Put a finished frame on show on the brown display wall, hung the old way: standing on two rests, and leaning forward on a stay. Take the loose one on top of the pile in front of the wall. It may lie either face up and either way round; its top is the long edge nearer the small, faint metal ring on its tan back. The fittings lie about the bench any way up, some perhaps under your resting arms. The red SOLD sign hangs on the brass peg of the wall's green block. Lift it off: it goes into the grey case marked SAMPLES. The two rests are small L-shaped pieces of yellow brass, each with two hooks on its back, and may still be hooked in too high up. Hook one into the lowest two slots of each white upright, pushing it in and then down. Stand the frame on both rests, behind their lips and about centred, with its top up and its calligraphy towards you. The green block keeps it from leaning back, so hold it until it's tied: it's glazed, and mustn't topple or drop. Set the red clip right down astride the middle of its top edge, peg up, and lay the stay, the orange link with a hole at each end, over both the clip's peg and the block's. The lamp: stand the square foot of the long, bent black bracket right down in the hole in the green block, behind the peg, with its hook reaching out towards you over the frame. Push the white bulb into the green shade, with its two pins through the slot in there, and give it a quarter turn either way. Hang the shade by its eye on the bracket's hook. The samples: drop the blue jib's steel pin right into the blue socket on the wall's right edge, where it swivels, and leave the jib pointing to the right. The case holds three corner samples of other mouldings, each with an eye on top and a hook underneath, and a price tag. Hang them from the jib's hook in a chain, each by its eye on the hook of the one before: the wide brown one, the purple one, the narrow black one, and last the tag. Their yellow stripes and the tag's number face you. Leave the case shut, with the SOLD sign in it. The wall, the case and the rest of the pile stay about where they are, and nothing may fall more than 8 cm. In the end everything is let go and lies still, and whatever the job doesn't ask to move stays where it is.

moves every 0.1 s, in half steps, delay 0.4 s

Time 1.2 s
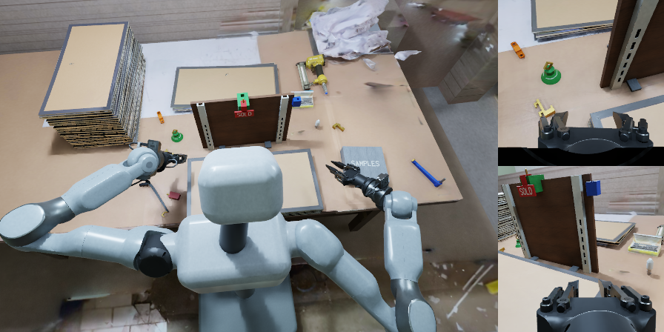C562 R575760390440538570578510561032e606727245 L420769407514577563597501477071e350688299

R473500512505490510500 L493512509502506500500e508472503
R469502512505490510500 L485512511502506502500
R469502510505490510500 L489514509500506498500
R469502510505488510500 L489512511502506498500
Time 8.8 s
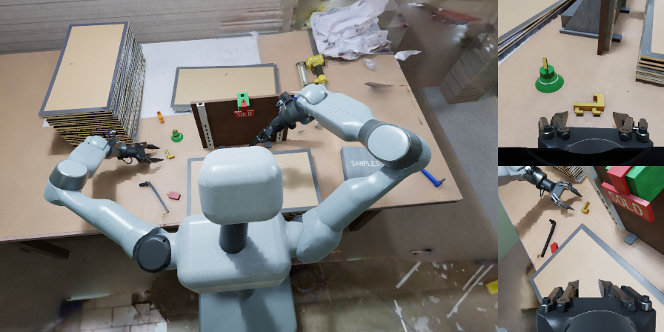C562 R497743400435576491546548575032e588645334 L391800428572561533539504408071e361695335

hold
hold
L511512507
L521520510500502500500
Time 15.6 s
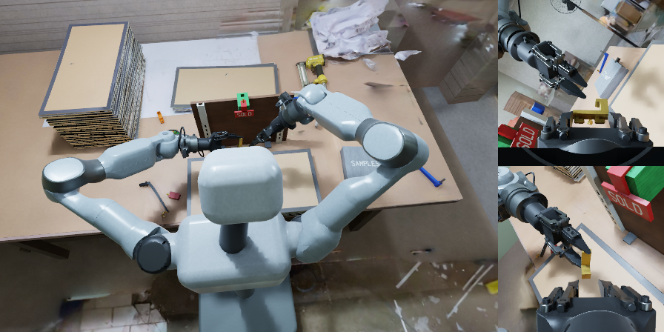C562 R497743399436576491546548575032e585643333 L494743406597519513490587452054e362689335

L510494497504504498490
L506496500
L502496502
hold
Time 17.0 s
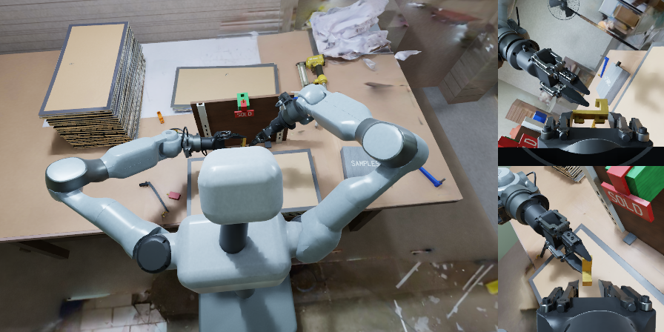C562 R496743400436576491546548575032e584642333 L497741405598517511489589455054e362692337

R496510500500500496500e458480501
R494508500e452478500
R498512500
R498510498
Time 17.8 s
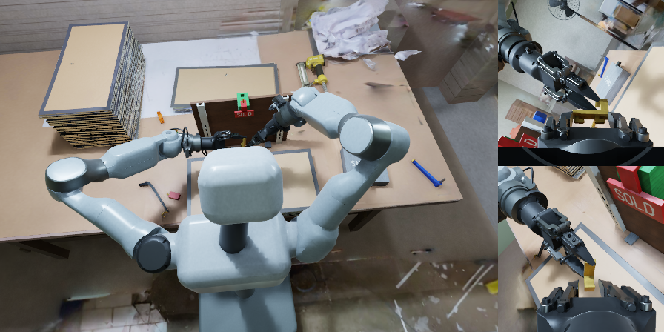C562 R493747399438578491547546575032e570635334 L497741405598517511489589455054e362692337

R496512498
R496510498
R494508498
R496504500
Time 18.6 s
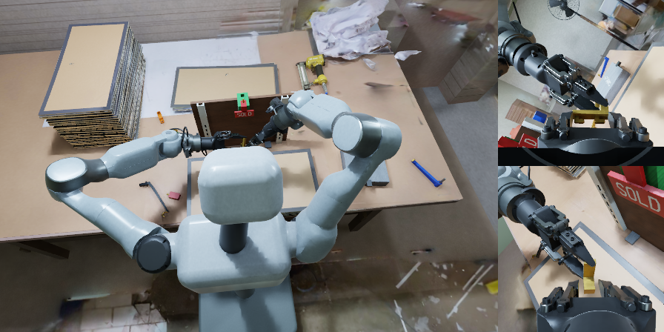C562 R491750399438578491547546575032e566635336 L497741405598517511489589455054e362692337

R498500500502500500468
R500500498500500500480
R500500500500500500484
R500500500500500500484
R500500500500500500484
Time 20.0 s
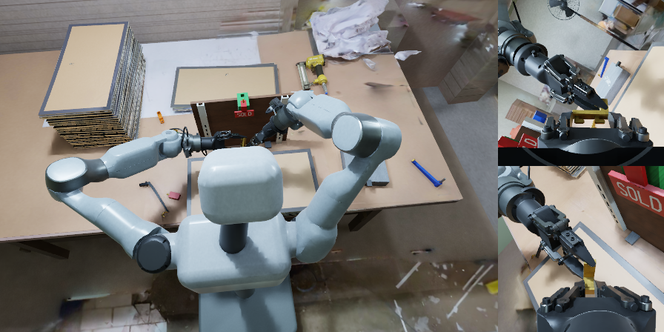C562 R490750399438578492547546575016e566635336 L497741405598517511489589455054e362692337

L471500494
L480502496e487516481
L480500498e485520481
L476496496
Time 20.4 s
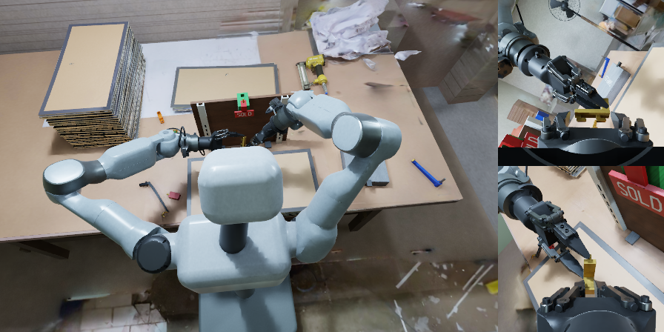C562 R490750399438578492547546575016e566635336 L494740405598517511490589455064e361692334

L472496496
L472496496
L480500498
R509506507502504498490 L490502501
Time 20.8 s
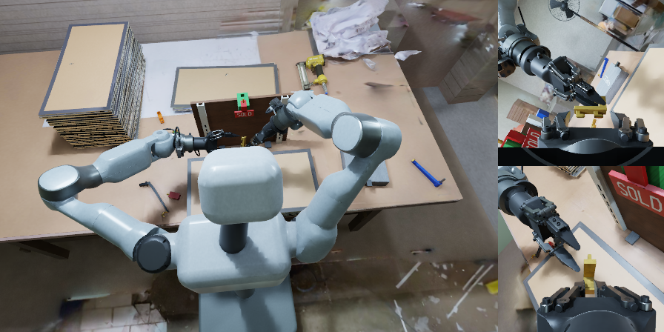C562 R490750399438578492547546575016e566635336 L489740404598517511490589455065e358694330

R515514513504510498490 L496504500
R519518515504512496490 L496504500e496518494
R521518512504512496490 L498504500e494520494
R519518515506512496490
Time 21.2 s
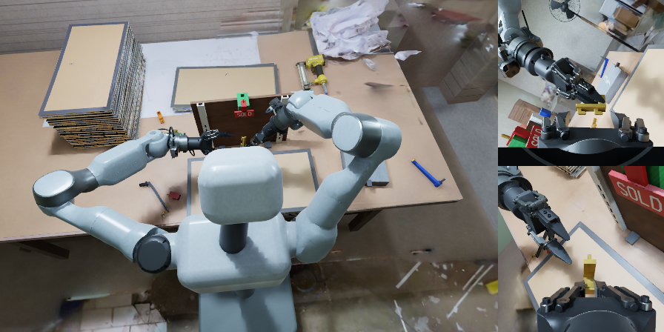C562 R491750399438578492548546575016e566634336 L485738404598517511490589456065e356695327

R515512507504508498490
R515512507502508496490e514504495
R517516513504512496490e516504495
R515514513504512498490
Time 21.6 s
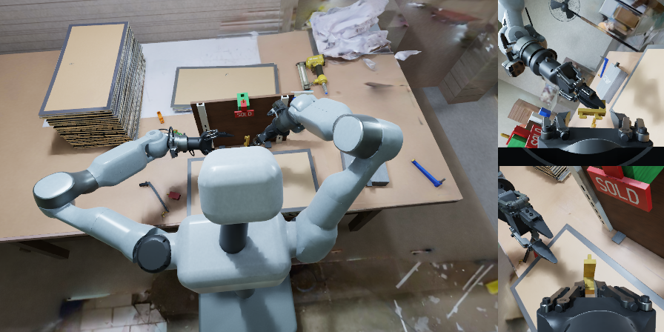C562 R494754403440580500555542572016e567634335 L485739404598517511490589455065e356697326

R519516513504512496490 Le496518496
R521518514504514496490 Le496520494
R519518513504512496490e514504497
R519518513504512494490e516506499
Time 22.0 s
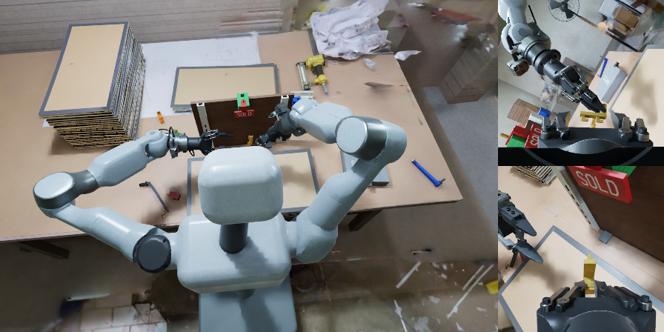C562 R497757405442581506561539569016e569634334 L485739404598517511489589455065e355697326

R515516513502514496490
R515516511502512496490
R517516513504510496490
R519518513504512496490e518508501
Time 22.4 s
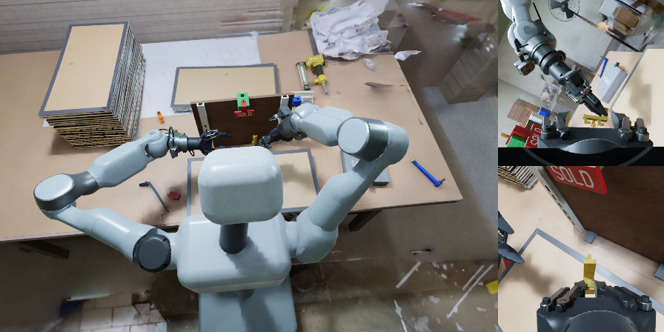C562 R501761409446583514569534564016e570634333 L485739404598517511490589455065e355699326

R519520513504514494490e524510502 Le496516496
R513516511502512496490 Le496518496
R513516511504512496490
R515516511504512496490
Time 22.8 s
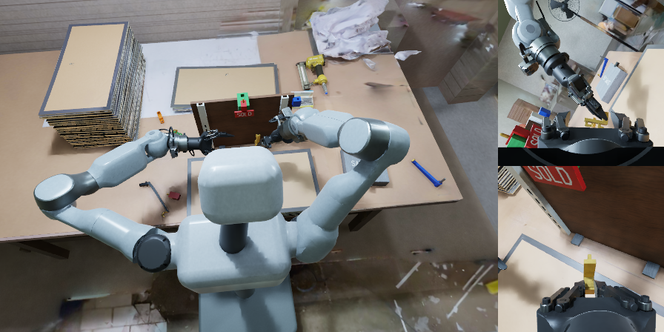C562 R505764412450584521576530558016e570635334 L485739404598517511490589455065e355700326

R517520507502510496490e523514506
R521520512504512494490e529518508
R513516513504512498490
R511516511504512498490
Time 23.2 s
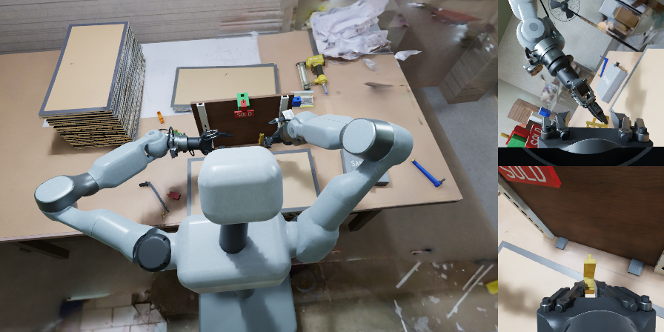C562 R508767416455585528582526551016e573636334 L485739404598517511490589455065e355701325

R515518511502510496490 Le498516496
R517520509502510494490e521518512 Le498516496
R519518515504512494490e529522512
R511516513504510498490
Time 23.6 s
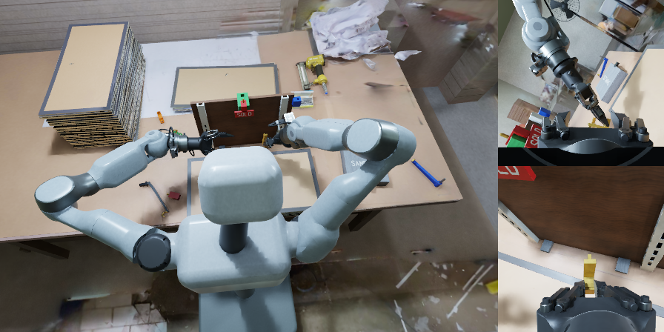C562 R512771419461585535587522544016e576638336 L485739404598517511489589455065e355702325

R513518513506510496490
R515520513504512496490
R508514503502506496490e525520510
R511512507504506496490e533526510
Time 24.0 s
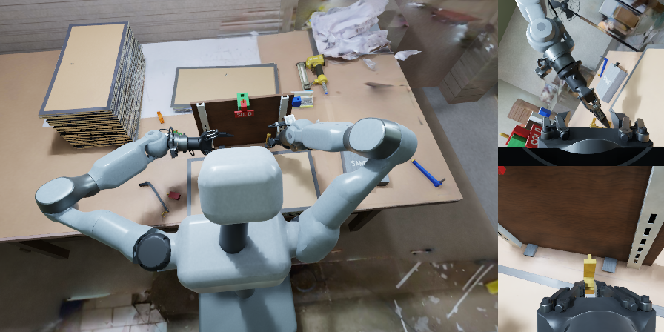C562 R516775422468586540591518536016e579641338 L485739404598517511489589455065e354703325

R509512511504508500490 Le498516496
R513518511504510498490 Le498516496
R515520513506510496490
R515520511506508494490e522528520
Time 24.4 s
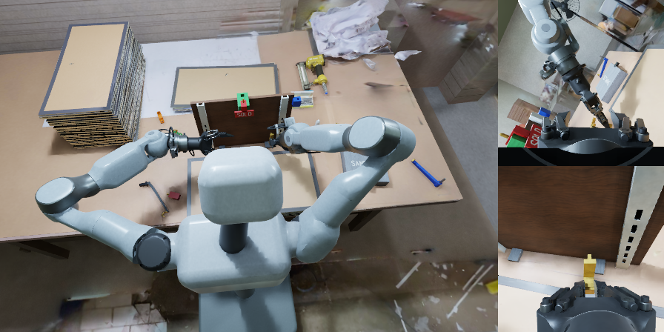C562 R520778425474586544594513530016e580643341 L485739404598517511489589455065e354704325

R513516507504506494490e531532516
R507514510504506500490
R511516513506508498490
R517520513506508496490
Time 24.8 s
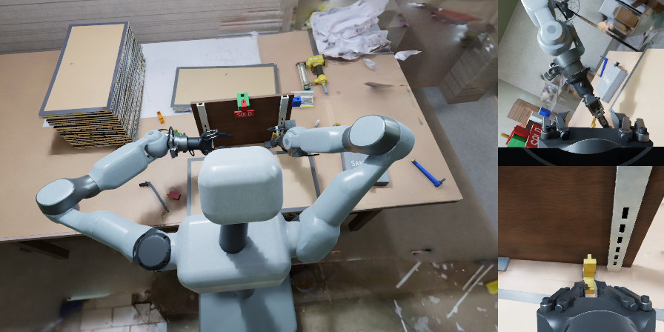C562 R523781429480584550597509524016e582646344 L485739404598517511489589455065e354705325

R515520511506506496490e519530519
R515518511506506496490e525534516 Le498514496
R509518509506506500490 Le498516496
R506512506
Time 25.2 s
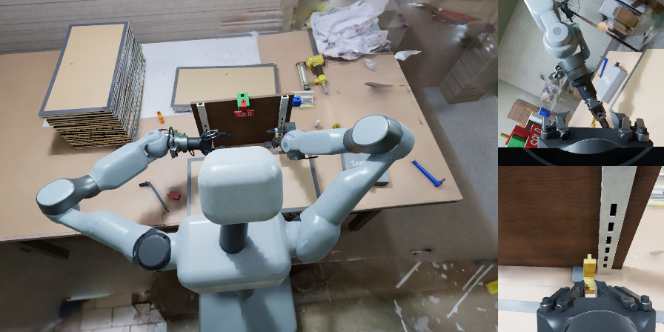C562 R527784432485583554598506518016e585651347 L485739404598517511489589455065e354706325

R504514504502502498490
R505516508e511522513
R502516506502502498490e515526513
R502514506
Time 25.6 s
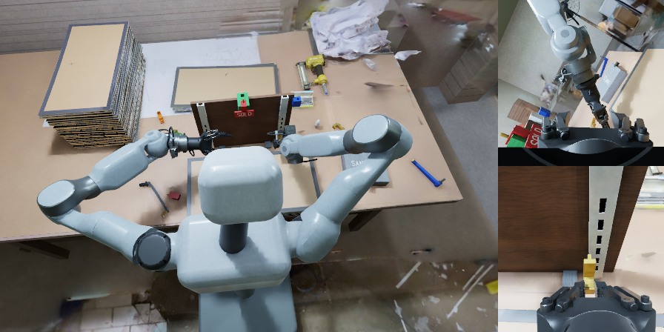C562 R530787434489580558599503514016e587656350 L485739404598517511490589455065e354707324

R500512506
R503510508502500500490
R501508508
R502510506502500500490 Le498514496
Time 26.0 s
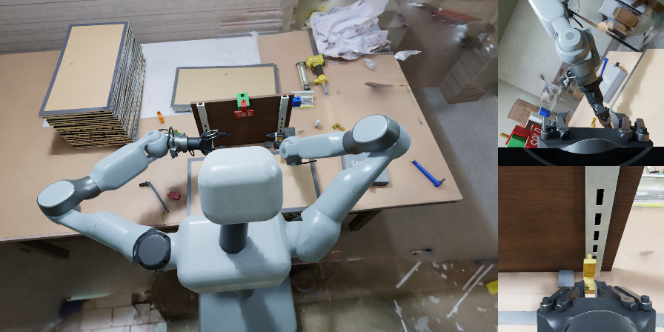C562 R531790435491580560599502512016e588660353 L485739404598517511489589455065e354707324

R502508506 Le498516496
R502508504
R502508506502502498490e507514508
R502508506e507516508
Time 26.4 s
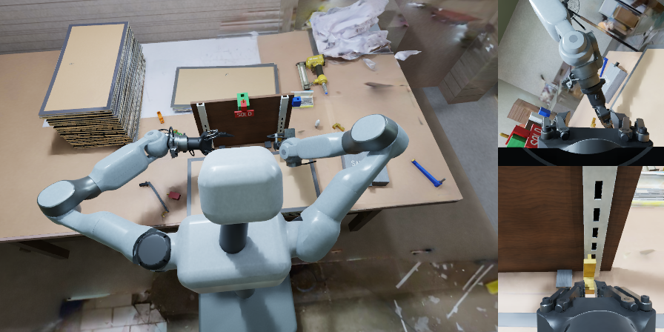C562 R531792436491579560599502512016e588661354 L485739404598517511489589455065e354708324

R498508504
R503506508
R503506508504500500490
R500506506
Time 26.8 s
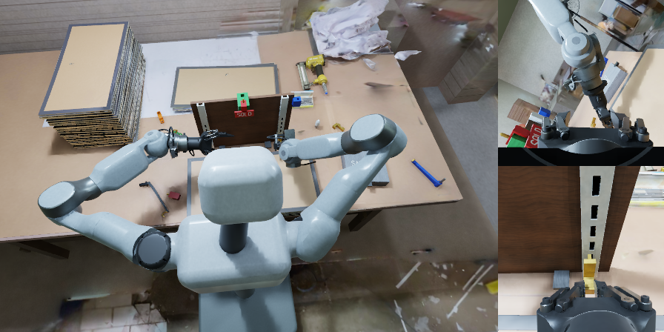C562 R532794437493579561599501511016e589663356 L485739404598517511489589455065e354709324

R502512502
R502506502
Le500510498
Le500510498
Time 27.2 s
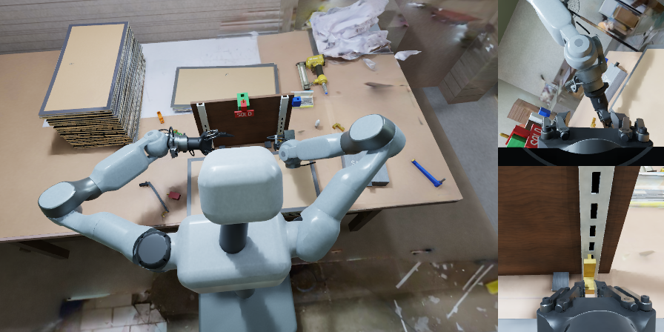C562 R532795438493578562599501511016e589665357 L485739404598517511489589455065e354710324

hold
hold
hold
hold
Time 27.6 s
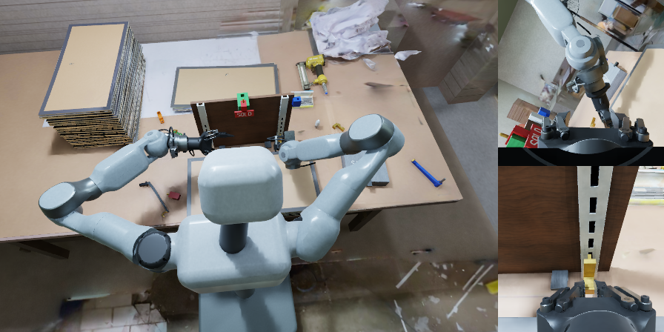C562 R532797438493578562599501511016e589666358 L485739404598517511489589455065e354710324

R502504502
R502506504502500498490
R502508502
R502508500
R504508502502498500490
R502506502
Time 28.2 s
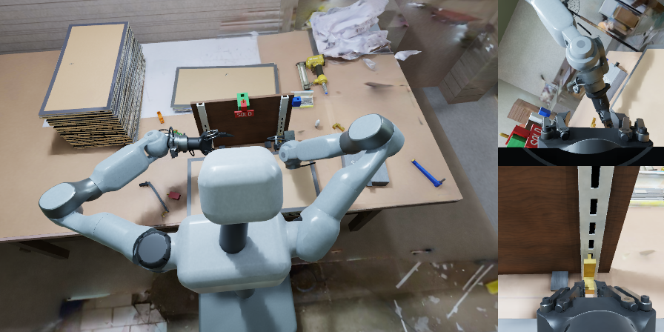C562 R532797439493577563599500511016e588666358 L485739404598517511490589455065e354711324

R504508500
R500504504
R501502508
R499500508
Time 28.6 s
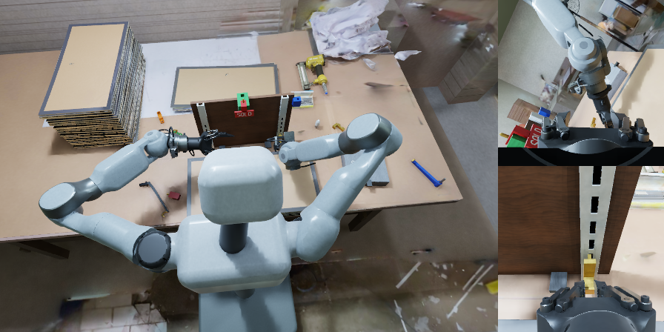C562 R532798439493577564599499512016e588666359 L485739404598517511489589455065e354711324

R497500510
R497500510
R497500510
R497500510
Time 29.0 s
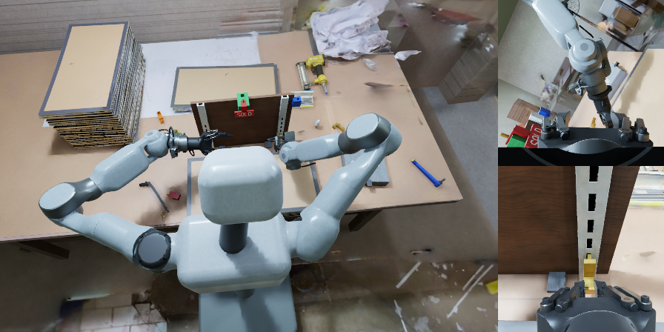C562 R533798440493577564599499512016e588667359 L485739404598517511489589455065e354711324

R498500506
R498498504
R498498502
R498498502
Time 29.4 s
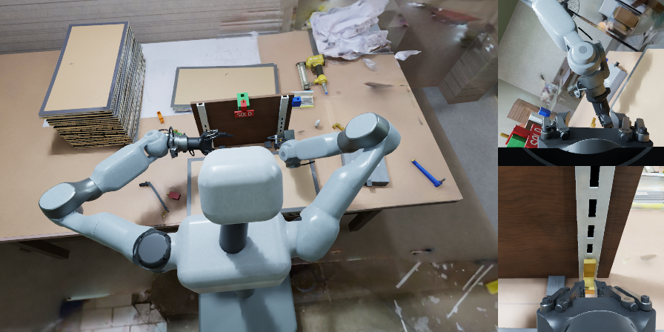C562 R533798442493577564599499512016e587667360 L485739404598517511489589455065e354711324

R498498502
R498498502
R498498502
R498498502
R498498502
R498498502
R500500500
hold
R500500498
hold
R502504498
R502508498
R502508498
R502510498
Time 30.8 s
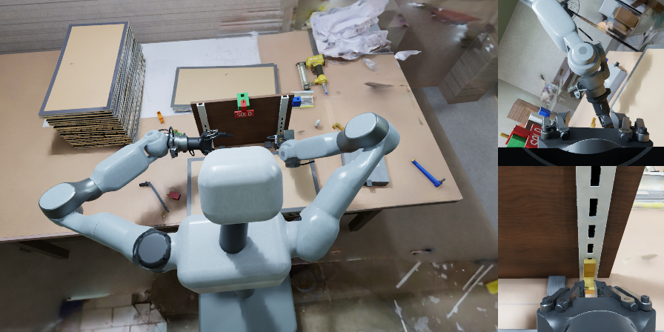C562 R533799442493577564599500512016e587668360 L485739404598517511489589455065e354711324

R502510498
R502508498
R502508498
R500500500
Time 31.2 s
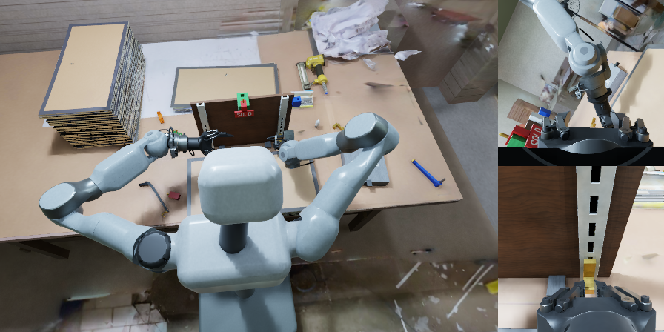C562 R532799442493577564599500512016e587668361 L485739404598517511489589455065e354711324

hold
hold
hold
R500502500
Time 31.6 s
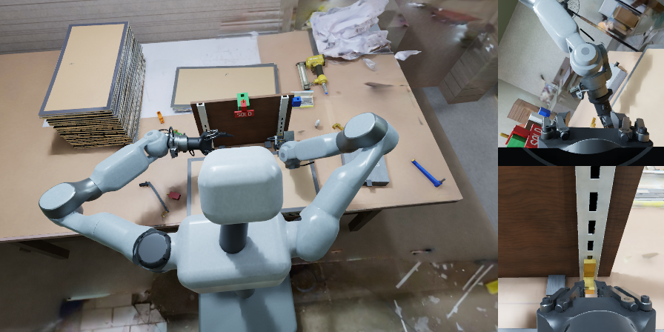C562 R533800442493577564599500512016e587669361 L485739404598517511489589455065e354711324

R500504500
R500506500
R500508500
R500508500
R500508500
R500506500
R500500500
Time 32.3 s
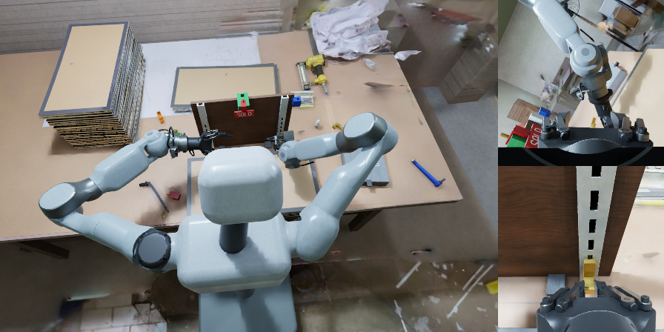C562 R532801442493577564599500512016e587669362 L485739404598517511489589455065e354711324

hold
hold
hold
R500500500500500500514
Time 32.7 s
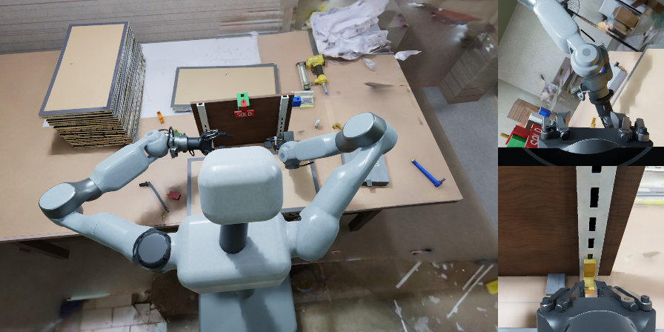C562 R532801442493577564599500512016e586669362 L485739404598517511489589455065e354711324

R500500500500500500512
R504470474500500500510
R508444443
R519456460498490494500
R527480490495484490500
R536492503495484488500
R528492504497490490500
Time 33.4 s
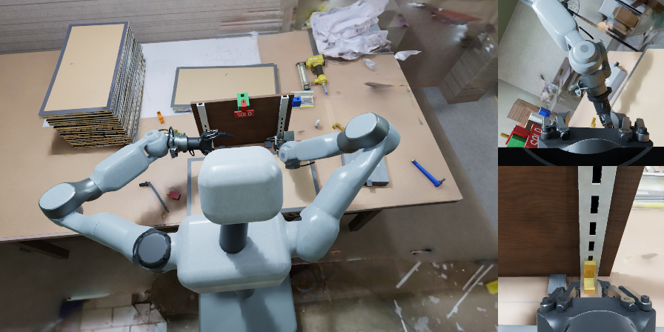C562 R532797440493576564599499512027e588667359 L485739404598517511489589455065e354711324

R528496504497490490500
R527500506495482488500e511494485
R535500509495482488500e509494485
R529500508497490492500
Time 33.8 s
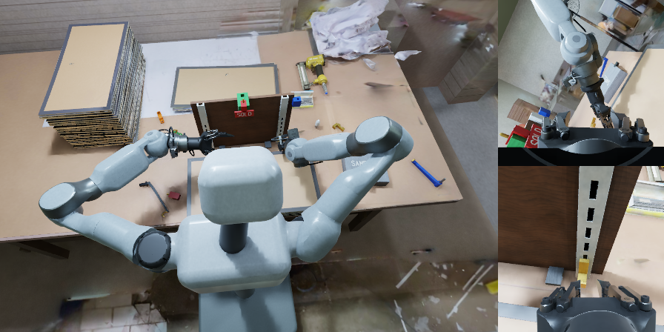C562 R536792437490579561597494523027e591661352 L485739404598517511489589455065e354711324

R529500506495490490500
R528502504495484488500
R535498511497484488500
R528502504495488490500
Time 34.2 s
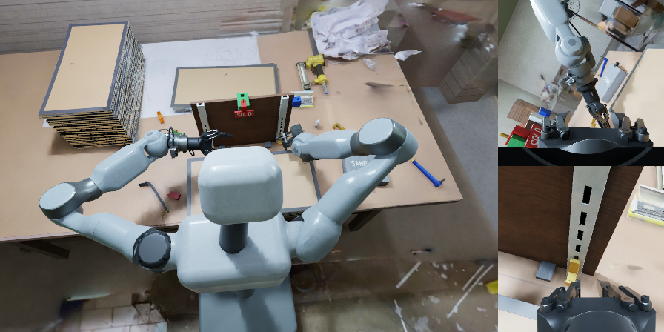C562 R541791439489581558593487535027e591659349 L485739404598517511489589455065e354711324

R529500506497488490500e510502493
R531502506497484488500e512504493
R533502508495486488500
R529502506495490490500
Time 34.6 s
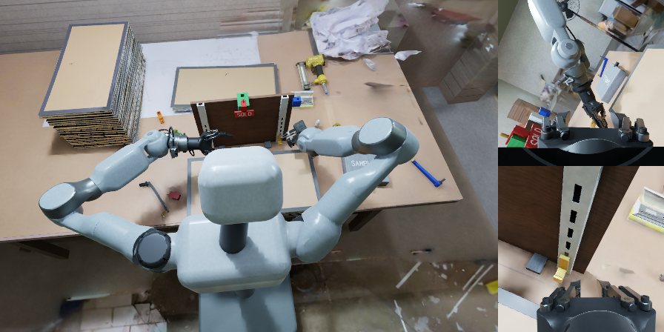C562 R545791440488583555587482546027e591657348 L485739404598517511489589455065e354711324

R529500506497488490500e510504495
R532502504495484488500e514508493
R531502508495484490500
R527502508497488492500
